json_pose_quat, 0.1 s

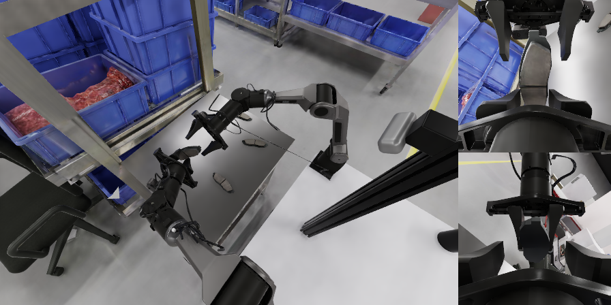R 364 100 242, 4 98 -21, 66 13 74, 70. L 381 158 218, 56 -74 -38, -66 -12 -74, 38. Camera 58 294 766, 34 -39 -86, -75 -66 0
{"right": {"position": [0.364, 0.100, 0.242], "rotation": [0.208, -0.286, -0.724, -0.593], "gripper": 0.070}, "left": {"position": [0.381, 0.158, 0.218], "rotation": [0.002, -0.502, 0.662, -0.557], "gripper": 0.038}}

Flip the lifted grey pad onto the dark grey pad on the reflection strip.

{"right": {"position": [0.368, 0.113, 0.242], "rotation": [0.200, -0.285, -0.722, -0.597]}, "left": {"position": [0.381, 0.158, 0.219], "gripper": 0.000}}
